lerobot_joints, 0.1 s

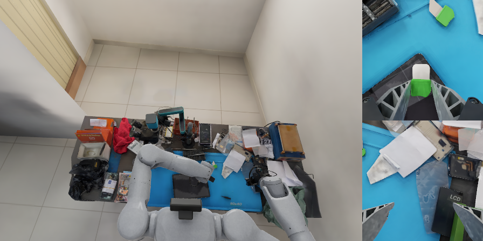R joints -10 30 -13 -128 71 48 4, 257 -415 130, 38 1 -93, 24 -97 9, 82. L joints 8 -89 22 -98 -154 14 66, 270 -119 40, 12 -7 -99, -48 -88 1, 28. Camera 25 17 1273, 47 1 -88, 3 -100 0
{"right_j1.pos": -9.9, "right_j2.pos": 30.4, "right_j3.pos": -12.9, "right_j4.pos": -128.3, "right_j5.pos": 71.3, "right_j6.pos": 47.6, "right_j7.pos": 4.2, "right_grip.pos": 99, "left_j1.pos": 8.3, "left_j2.pos": -88.5, "left_j3.pos": 21.9, "left_j4.pos": -98.4, "left_j5.pos": -153.6, "left_j6.pos": 14.5, "left_j7.pos": 65.9, "left_grip.pos": 34}

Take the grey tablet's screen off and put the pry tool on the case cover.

{"right_j1.pos": -10.6, "right_j2.pos": 26.9, "right_j3.pos": -11.9, "right_j4.pos": -130.6, "right_j5.pos": 80.2, "right_j6.pos": 51.5, "right_j7.pos": -6.5, "right_grip.pos": 99, "left_j1.pos": 6.6, "left_j2.pos": -85.8, "left_j3.pos": 23.2, "left_j4.pos": -99.5, "left_j5.pos": -150.5, "left_j6.pos": 21.1, "left_j7.pos": 62.1, "left_grip.pos": 1}
